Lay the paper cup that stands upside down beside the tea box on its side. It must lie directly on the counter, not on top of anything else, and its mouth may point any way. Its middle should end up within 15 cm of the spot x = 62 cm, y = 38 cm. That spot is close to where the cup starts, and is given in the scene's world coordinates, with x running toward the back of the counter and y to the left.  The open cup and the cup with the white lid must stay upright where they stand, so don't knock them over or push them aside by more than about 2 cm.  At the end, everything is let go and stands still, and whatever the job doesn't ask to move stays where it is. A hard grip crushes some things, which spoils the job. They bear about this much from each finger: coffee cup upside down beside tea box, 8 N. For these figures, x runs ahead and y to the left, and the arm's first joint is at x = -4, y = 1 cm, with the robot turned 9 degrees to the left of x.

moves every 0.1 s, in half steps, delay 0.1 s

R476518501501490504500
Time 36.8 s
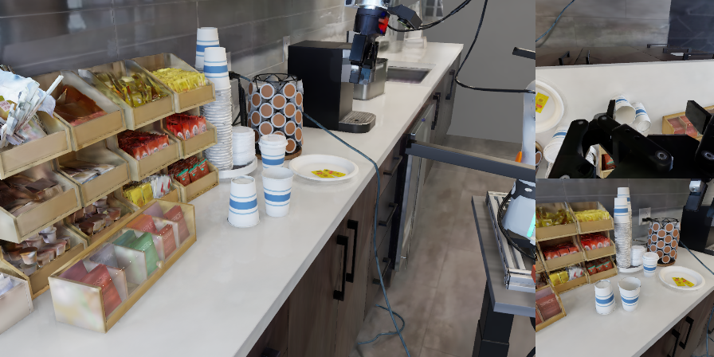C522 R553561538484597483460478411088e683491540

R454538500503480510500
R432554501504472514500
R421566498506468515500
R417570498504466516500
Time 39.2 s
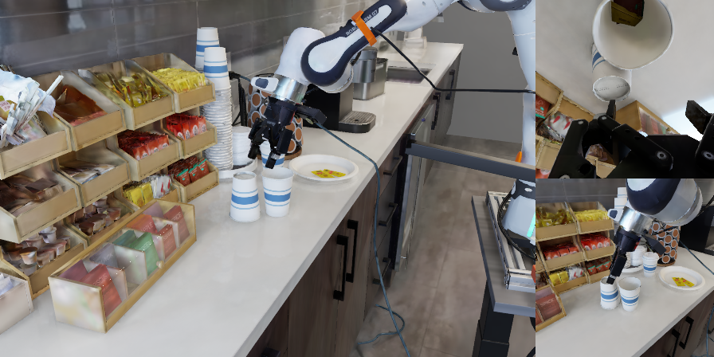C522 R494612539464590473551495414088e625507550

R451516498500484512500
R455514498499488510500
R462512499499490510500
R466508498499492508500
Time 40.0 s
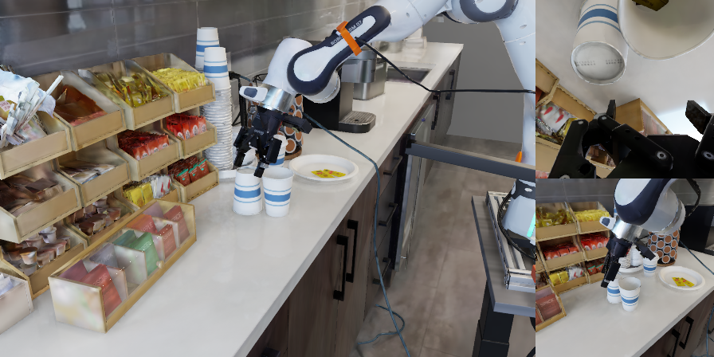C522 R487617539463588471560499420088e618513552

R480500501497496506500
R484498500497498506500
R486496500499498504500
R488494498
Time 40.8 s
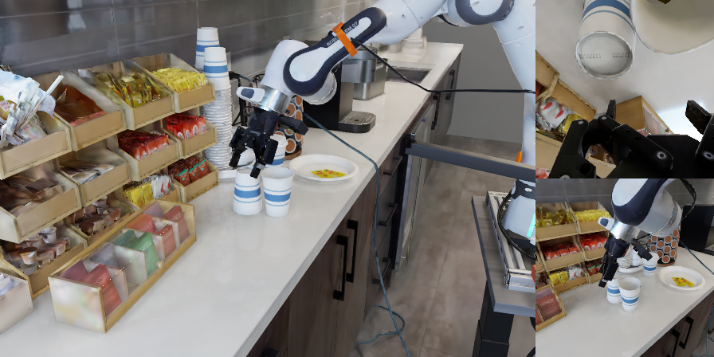C522 R484617539462587469562500422088e616514553

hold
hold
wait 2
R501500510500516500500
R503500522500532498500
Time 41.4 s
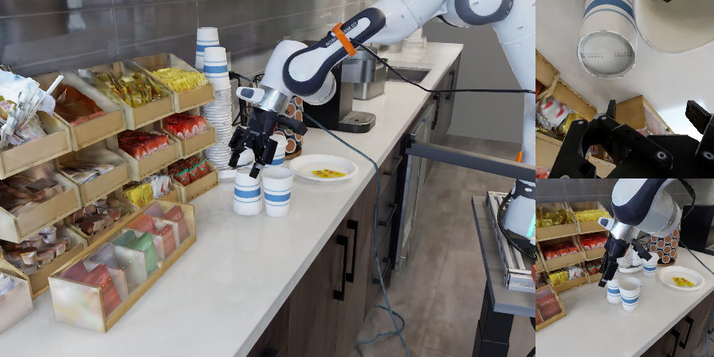C522 R484617539461587469562500421088e616514553

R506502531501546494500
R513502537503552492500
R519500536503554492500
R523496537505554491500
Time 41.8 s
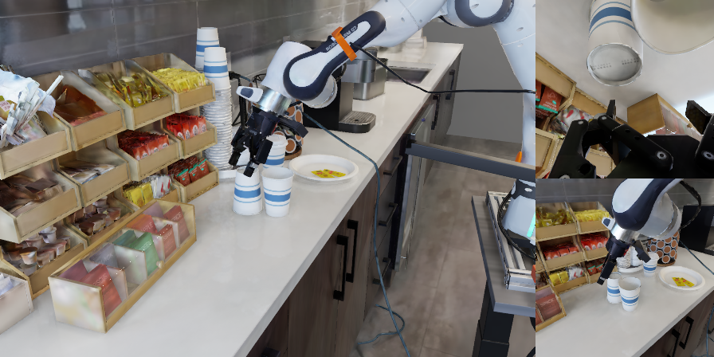C522 R482618544456587476545498411088e615514551

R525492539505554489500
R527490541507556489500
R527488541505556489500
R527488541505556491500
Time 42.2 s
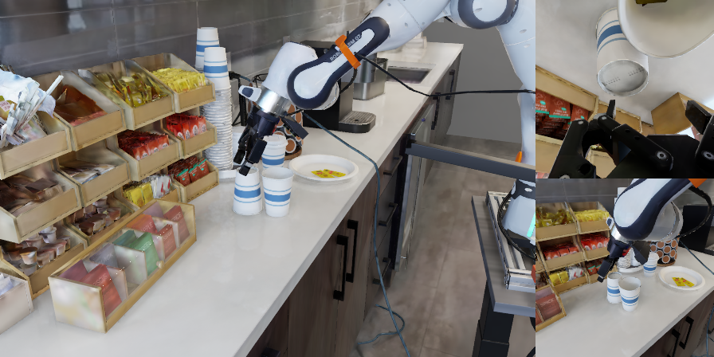C522 R482618549455589488520497402088e616514546

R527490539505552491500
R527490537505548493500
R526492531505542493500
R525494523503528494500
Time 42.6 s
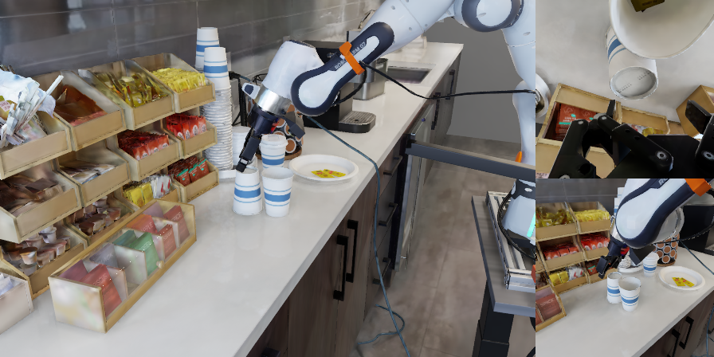C522 R482617554456590500495498400088e616514541

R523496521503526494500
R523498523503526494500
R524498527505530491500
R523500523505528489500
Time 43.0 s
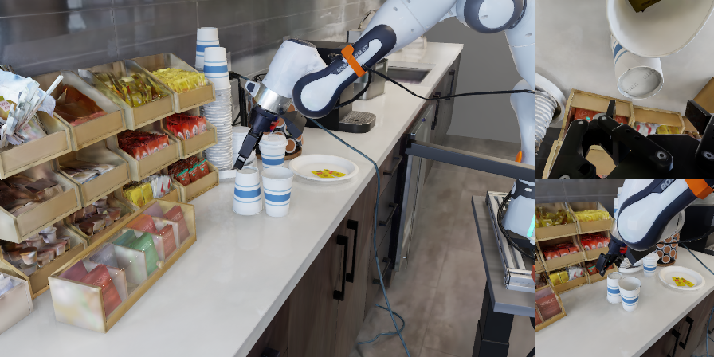C522 R483616557457590506482497402088e616513539

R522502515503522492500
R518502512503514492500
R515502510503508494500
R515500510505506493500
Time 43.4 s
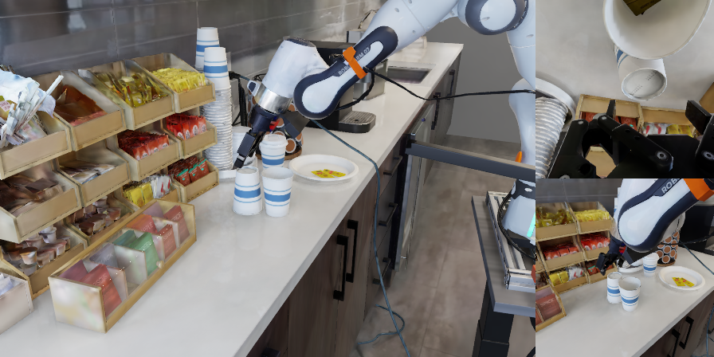C522 R484617558458590509474497403088e617513537

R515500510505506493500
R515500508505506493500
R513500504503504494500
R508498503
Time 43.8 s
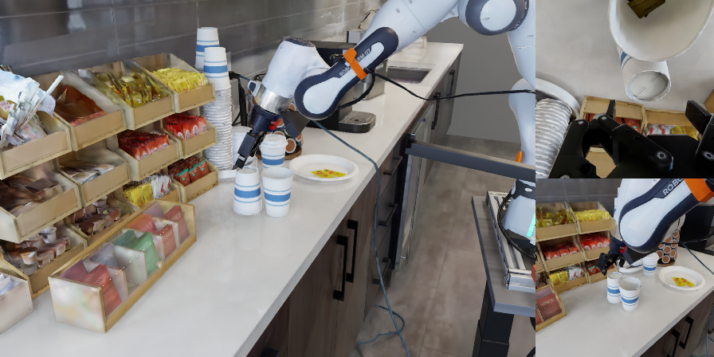C522 R485617559460591511473499404088e617513537

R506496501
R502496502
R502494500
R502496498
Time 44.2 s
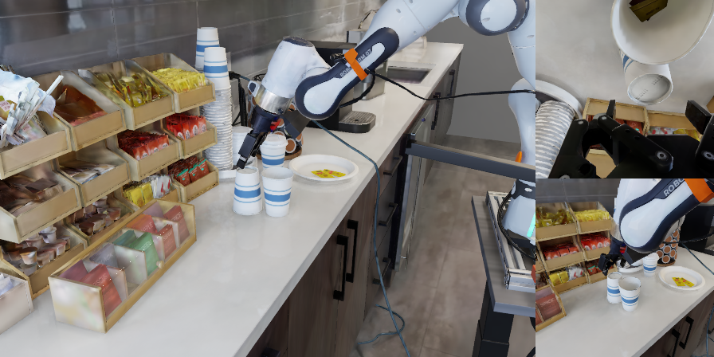C522 R486617559462592512472501404088e617513536

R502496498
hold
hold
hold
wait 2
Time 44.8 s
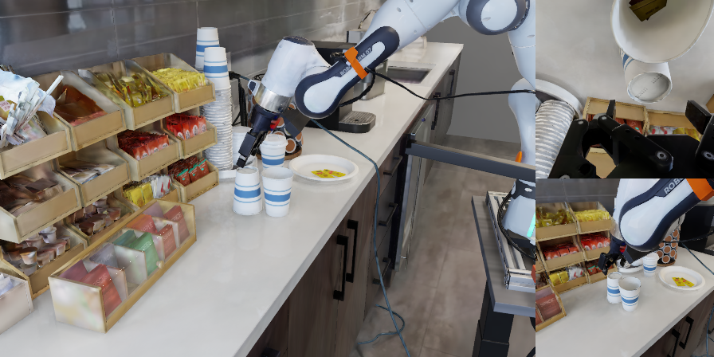C522 R486616559462592512472500404088e617513536

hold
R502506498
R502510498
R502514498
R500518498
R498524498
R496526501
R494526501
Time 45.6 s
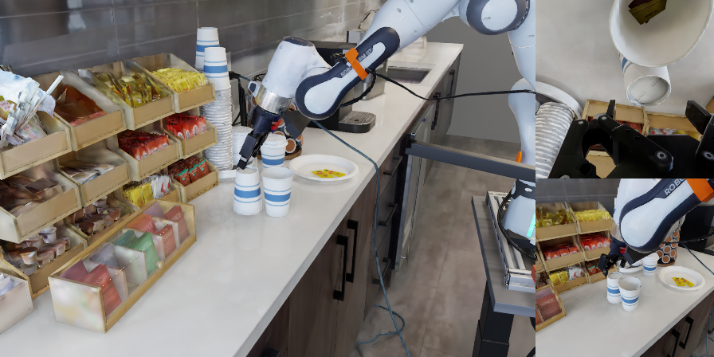C522 R486618559462592512472501404088e617513536

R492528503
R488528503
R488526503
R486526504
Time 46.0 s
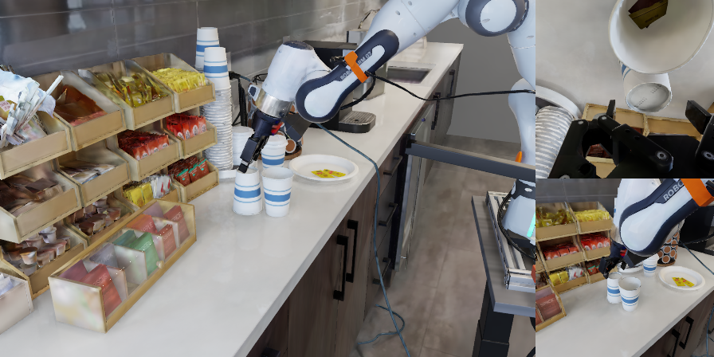C522 R487620558463592512472501404088e616514536

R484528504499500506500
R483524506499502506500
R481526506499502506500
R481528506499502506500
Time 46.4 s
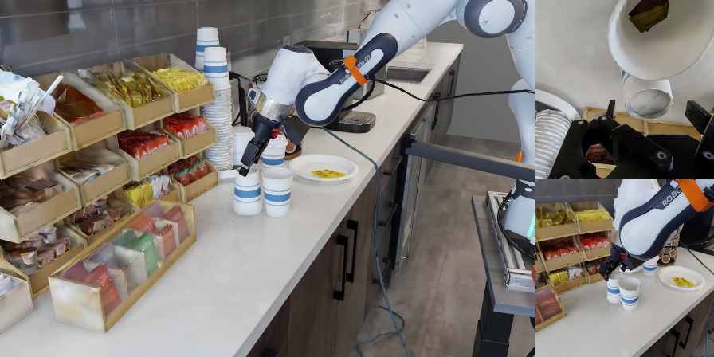C522 R487622558464593512472501404088e616515536

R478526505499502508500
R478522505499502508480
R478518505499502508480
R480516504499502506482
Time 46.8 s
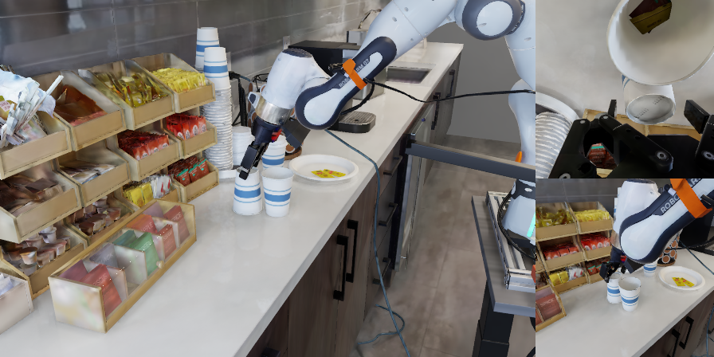C522 R487624558464593512472502404081e615516536

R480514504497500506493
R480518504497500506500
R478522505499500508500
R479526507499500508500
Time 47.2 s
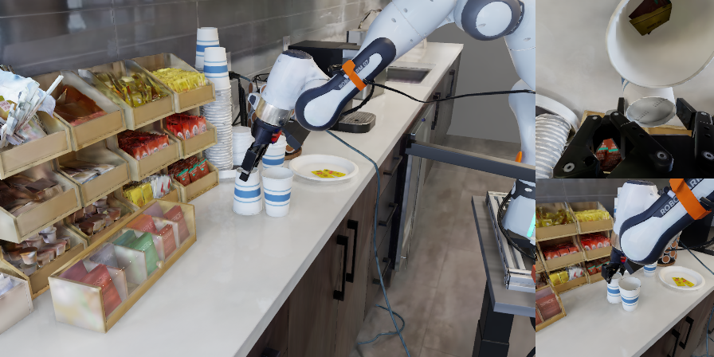C522 R487625558464593512472502404068e614516536

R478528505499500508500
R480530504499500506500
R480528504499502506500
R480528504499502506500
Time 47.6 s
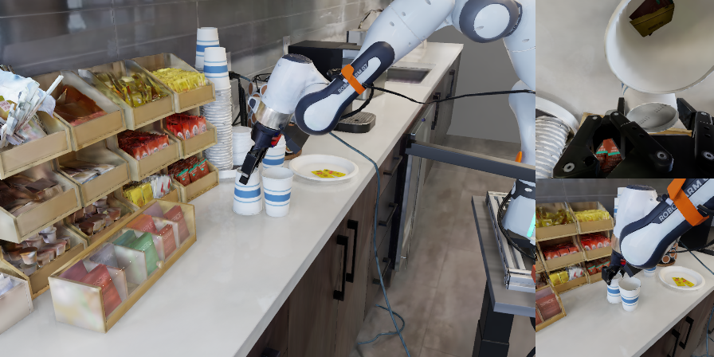C522 R487628558464593512472502404068e613517536

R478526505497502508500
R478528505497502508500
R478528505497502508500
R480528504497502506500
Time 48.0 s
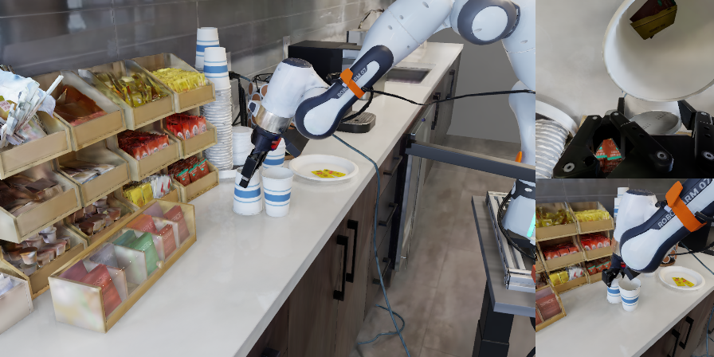C522 R487630558464592512472502404068e613518536

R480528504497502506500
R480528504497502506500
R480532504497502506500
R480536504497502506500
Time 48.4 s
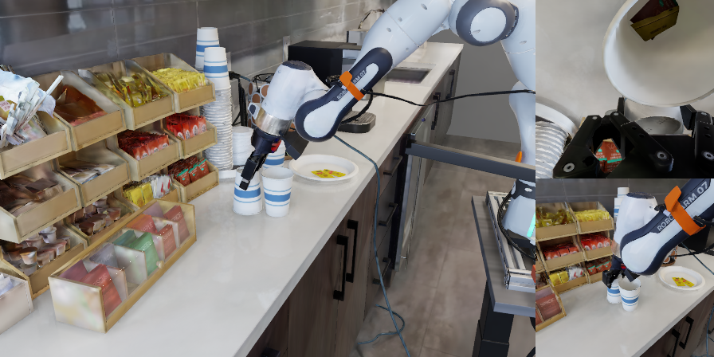C522 R487631558464592512472502404068e612519536

R480542504497502506500
R500500500500500500500
R500500500
hold
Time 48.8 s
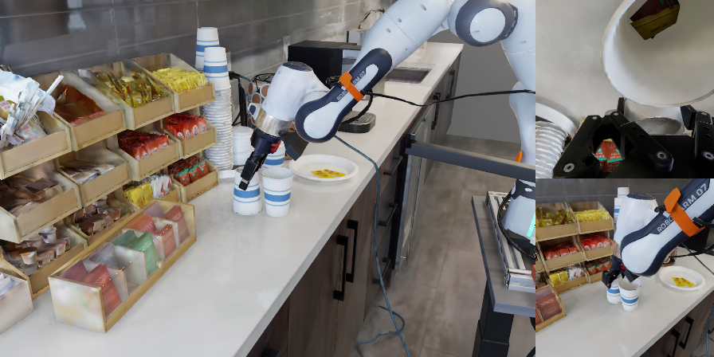C522 R487631558463592512472502404068e612519536

hold
R493482505
R487462508
R471448510
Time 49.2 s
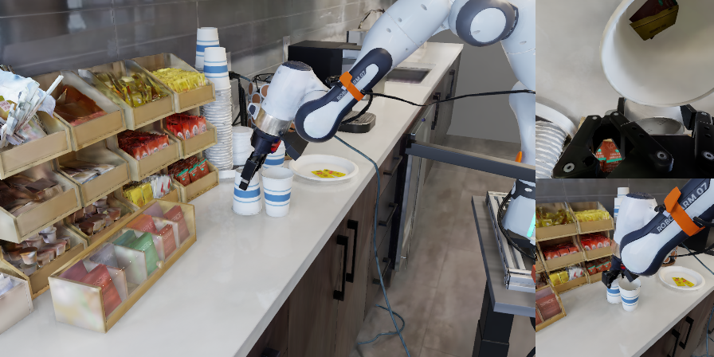C522 R486631558464592512472502404068e612519536

R461442511
R467458510
R477480509
R487498508
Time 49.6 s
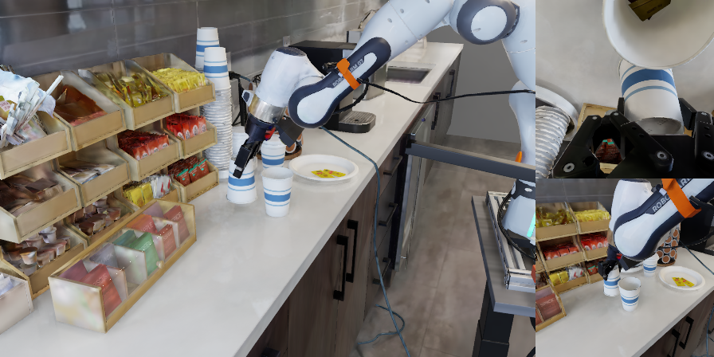C522 R483623559464592512472502404068e613518536

R491506507
R491506507
R491506507
R491506505
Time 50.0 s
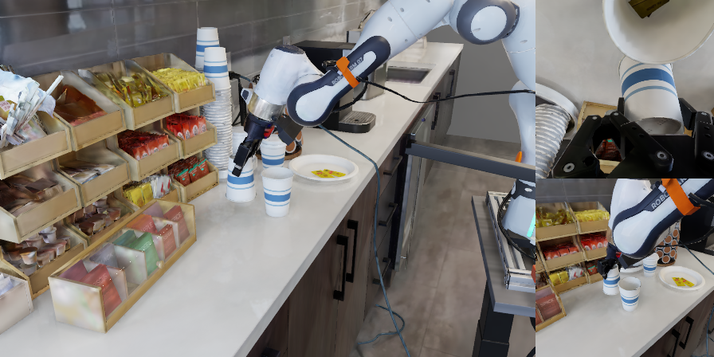C522 R482622559464592512472502404068e613518536

R491506505
R492506501
R494504499
R498502496
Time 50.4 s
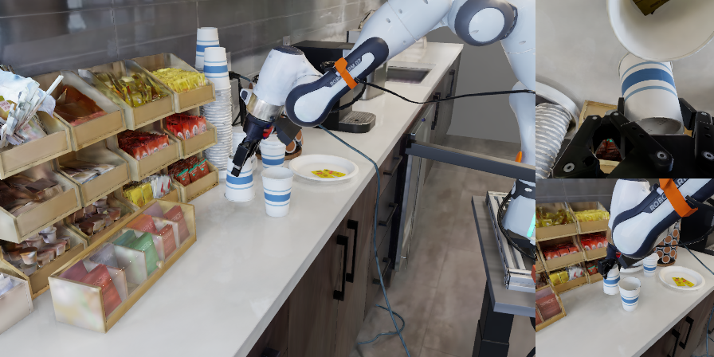C522 R482623560464592513472502404068e612519537

hold
hold
hold
hold
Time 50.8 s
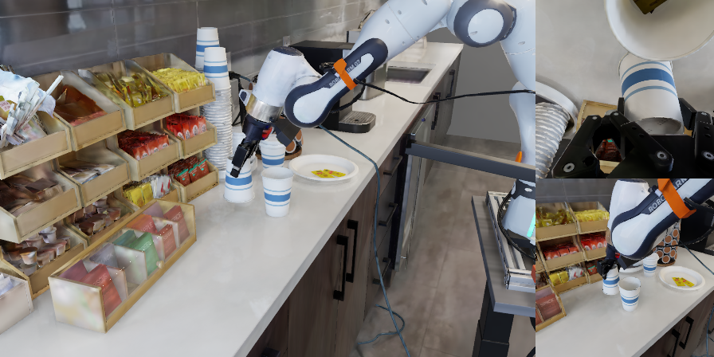C522 R481623560464592513472502404068e612519536

hold
R501496492509490495500
R500494486521478489500
R497492478530470484500
R495494474536466481500
R493496477538466481500
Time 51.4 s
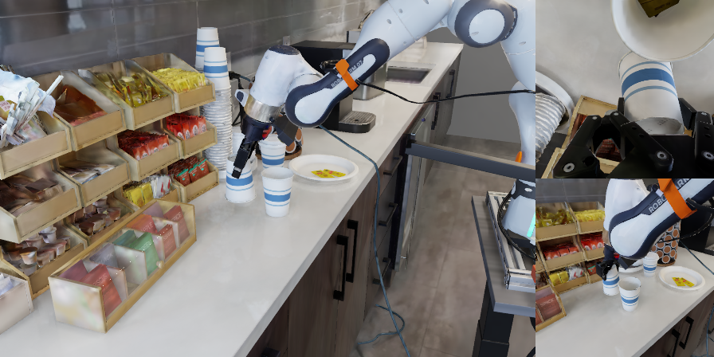C522 R482622558467593516483511402068e611519535

R492500481540466481500
R490502485542466481500
R490502485542464483500
R488502485542464483500
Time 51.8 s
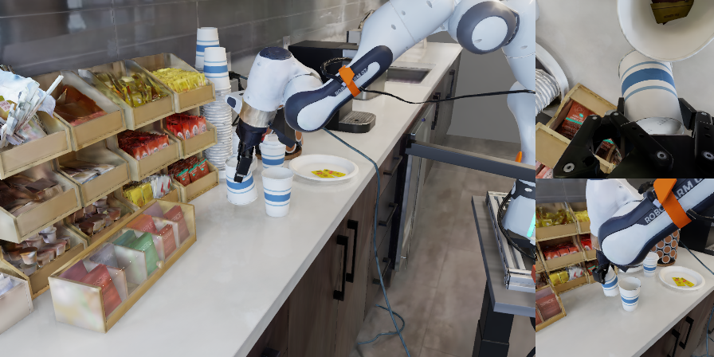C522 R481622553473592527503529404068e610522531

R490502485542464483500
R490502485542464481500
R490500485542464483500
R490500483542464483500
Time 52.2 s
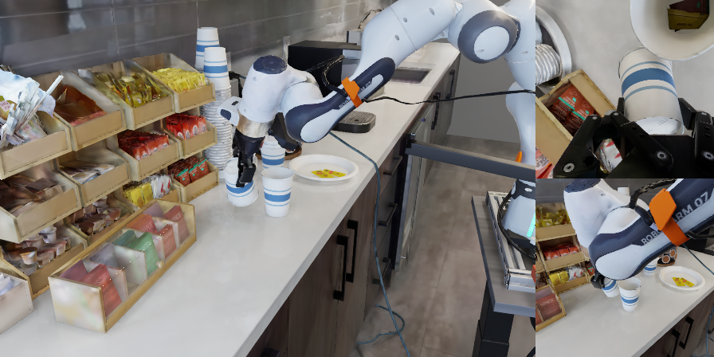C522 R481623550475589539525545414068e609525526

R490500483542464483500
R492500483542464483500
R492502483542464483500
R492502483542464483500
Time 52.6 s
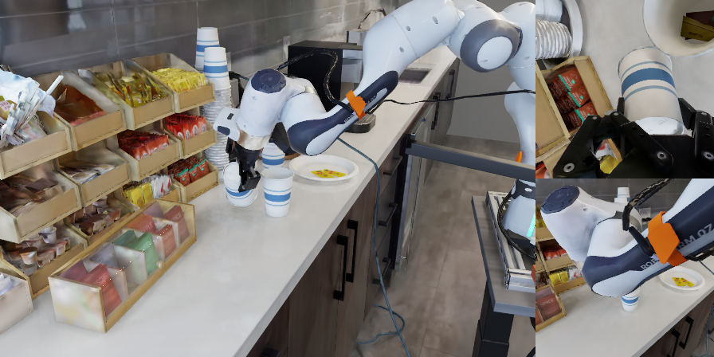C522 R481624547475582552547557432068e608528521

R492502483542464483500
R492502481542464483500
R494502481542464483500
R494504481542462483500
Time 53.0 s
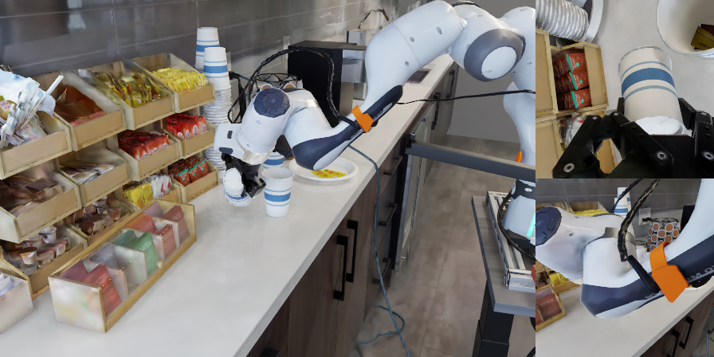C522 R481625544473575560562562451068e608531517

R494504481542462483500
R496504480542462483500
R498506482540464483500
R500506482540464483500
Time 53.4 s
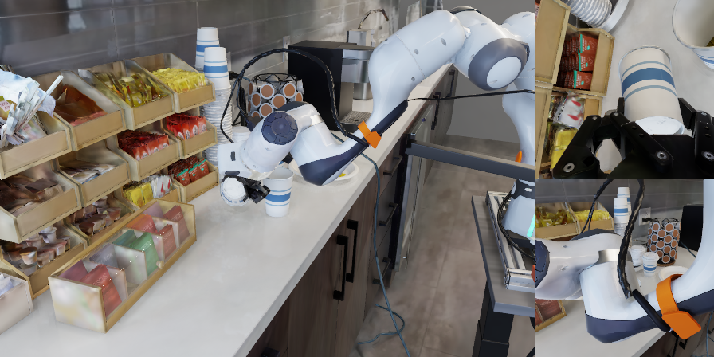C522 R480627541468566568575562476068e608534513

R502508482540462483500
R504508481540462483500
R506508481540462483500
R503510479538460483500
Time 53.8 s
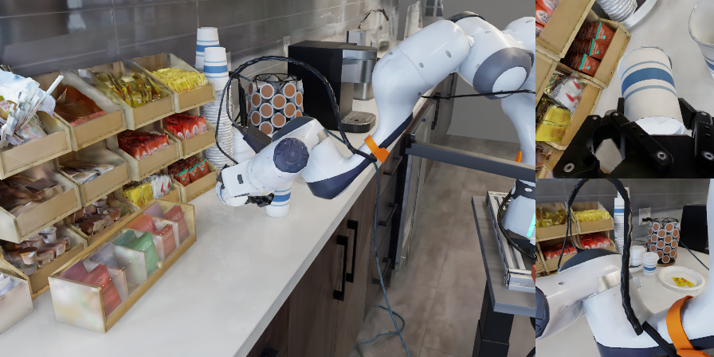C522 R480629539461555574583556502068e609537508

R503512479536460481500
R503512477536460481500
R503512477534458482500
R503516477534458482500
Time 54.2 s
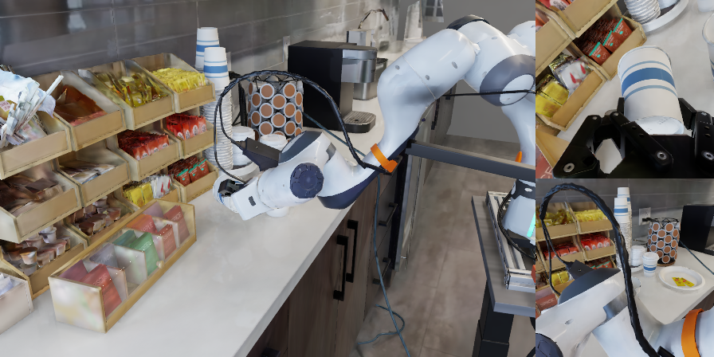C522 R481631537453545576586544527068e610539504

R503520477534458480500
R505522479534460480500
R505524479534460480500
R505524477534458480500
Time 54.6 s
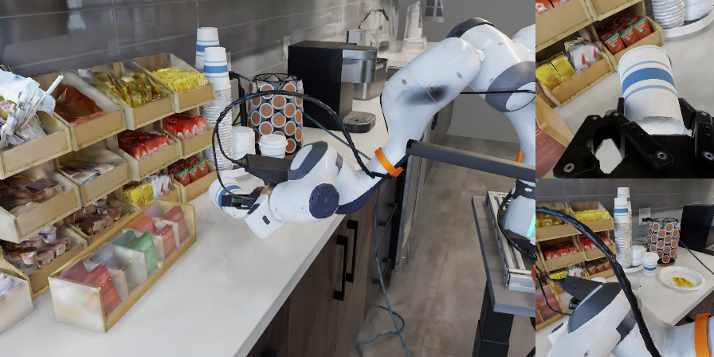C522 R480634534443536574582528550068e612541501

R507522479532460480500
R508516481524470485500
R508514485517476488500
R506514485515478490500
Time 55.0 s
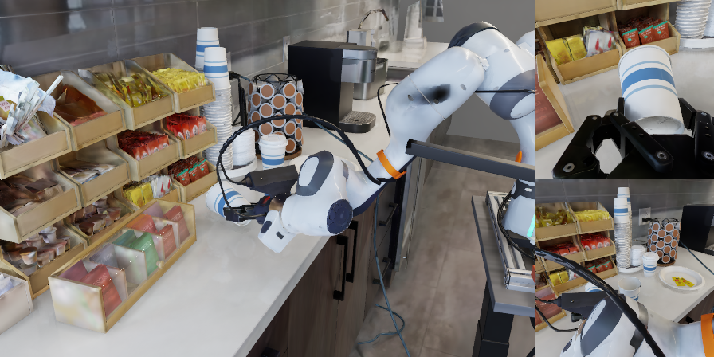C522 R481637533434530569574510566068e613543498

R504516485513478490500
R506520485513480488500
R506516487509484491500
R507510489505488493500
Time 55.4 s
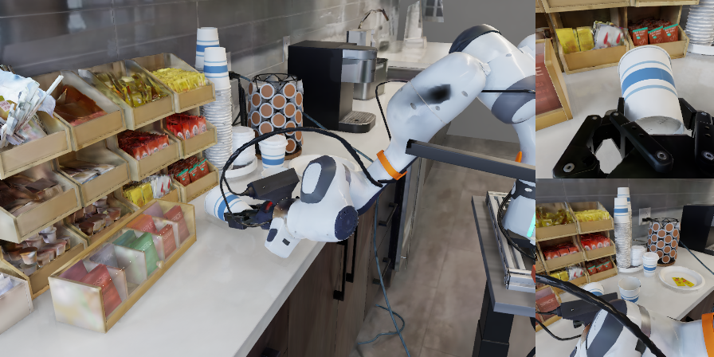C522 R481639532431528566570503572068e613544496

R507506489501490496500
R507502489500492498500
R507502491498494498500
R507502491498494498500
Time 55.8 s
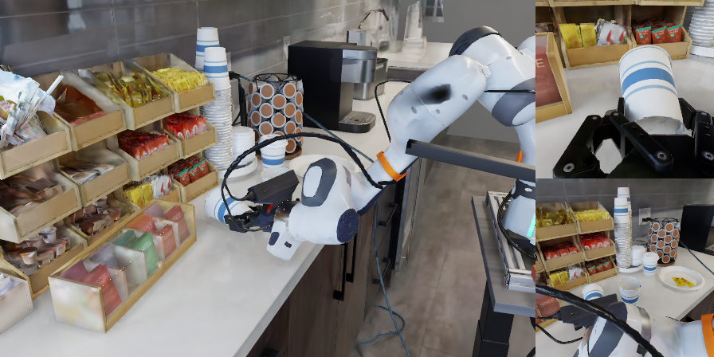C522 R480640531429527565568500573068e614545496

R507502493
R505502495
R504500498
hold
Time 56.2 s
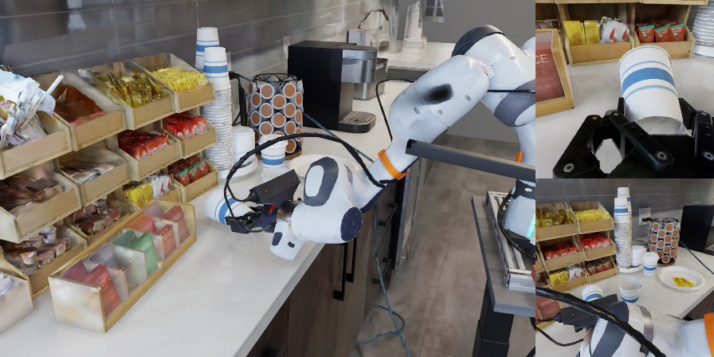C522 R481640530428528564566499575068e614545495

hold
hold
hold
hold
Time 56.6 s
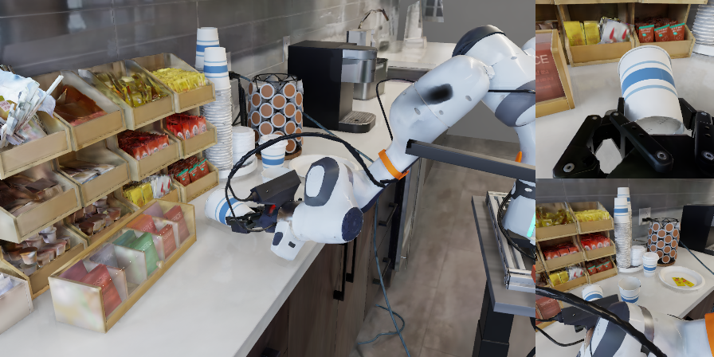C522 R481640530428528563566500575068e615545495

R500498500498500500521
R500496500498500500520
R500492500500500498518
R502490500500500498508
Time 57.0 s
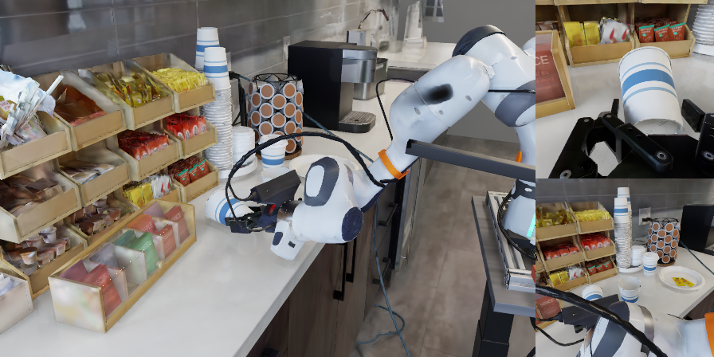C522 R481640530428528563566501575084e615544495

R502470500
R502454502
R504424501
R506402501
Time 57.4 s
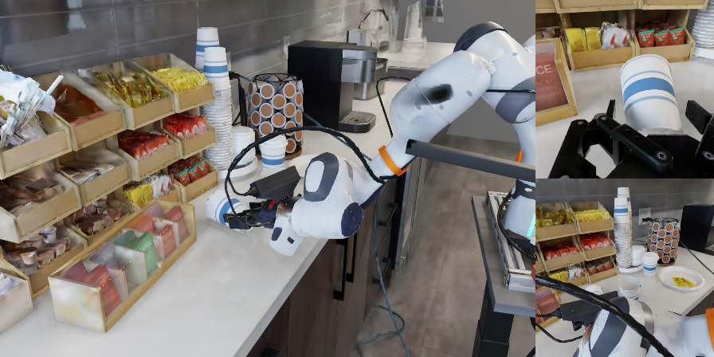C522 R480636530427527563566502575088e615542495

R510386501
R514382500
R516416500
R516454502
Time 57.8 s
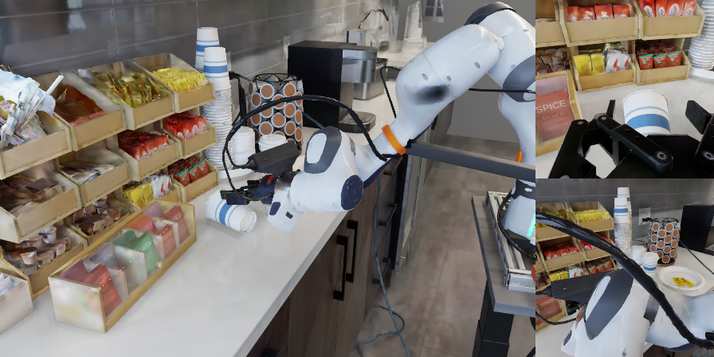C522 R479618530427527563566503575088e619532498

R516484502503502494500
R512500500503502496500
R508504499
R506502497
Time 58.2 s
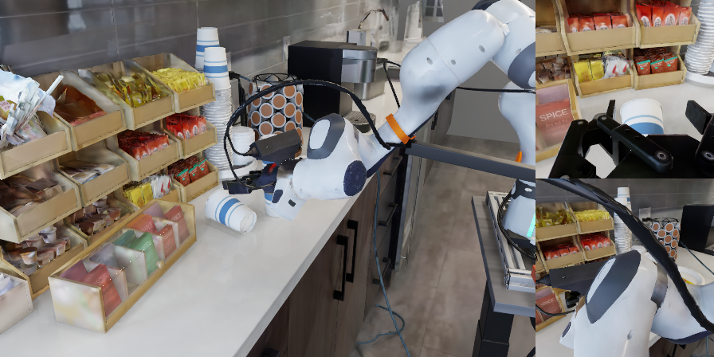C522 R481616531428529563566502575088e621528500

hold
hold
R502496502
R500496502
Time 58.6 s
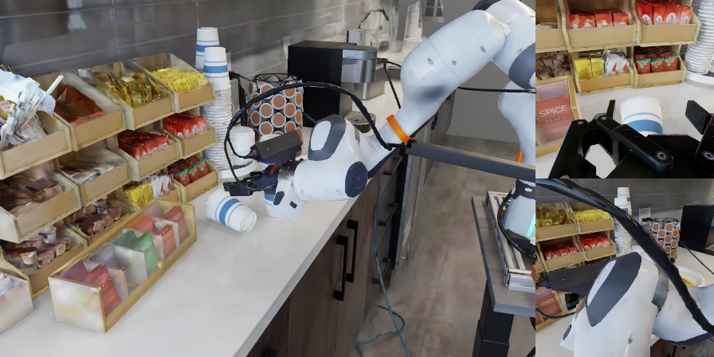C522 R481616530428529563566500576088e621528499

hold
hold
hold
hold
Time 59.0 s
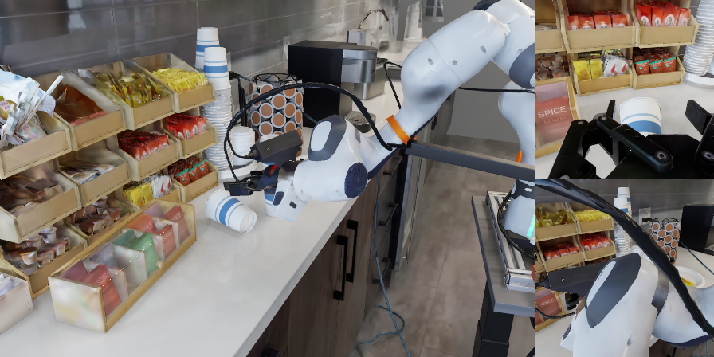C522 R482616530428528563566500575088e621528499

hold
hold
hold
hold
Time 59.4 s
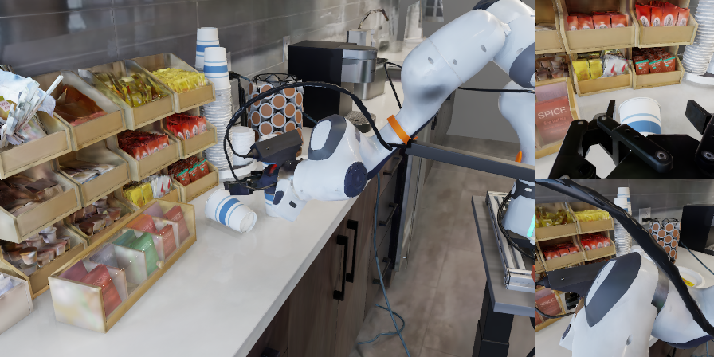C522 R482616530428528564567500575088e621528500

hold
hold
hold
hold
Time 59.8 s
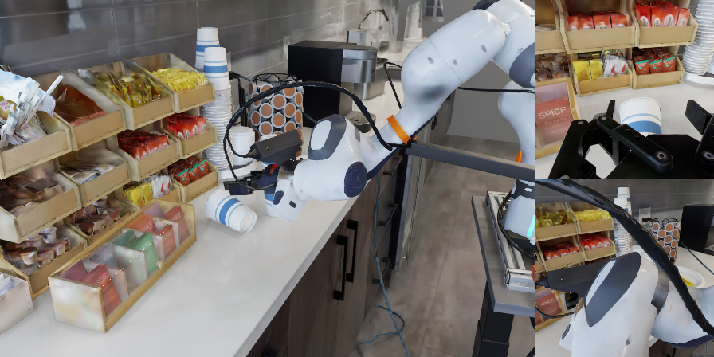C522 R482616530428528564567500575088e621528500

hold
hold
hold
hold
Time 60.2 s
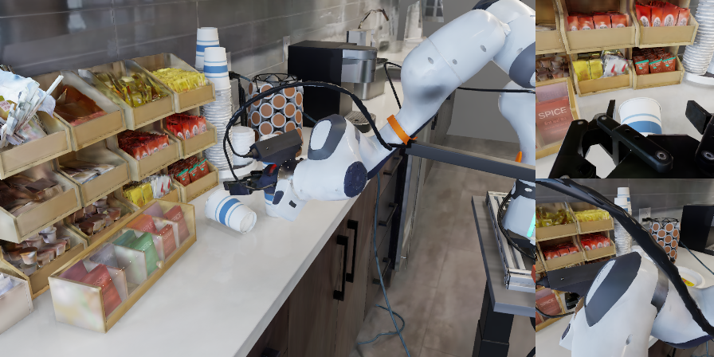C522 R481616530428529564567501575088e621528500

hold
hold
hold
hold
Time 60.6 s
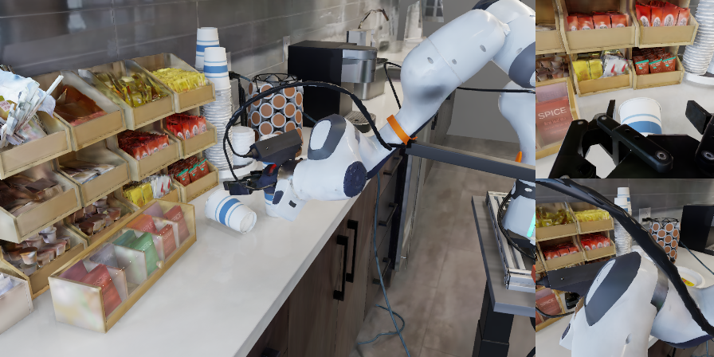C522 R481616530428529564567501575088e621528500

done
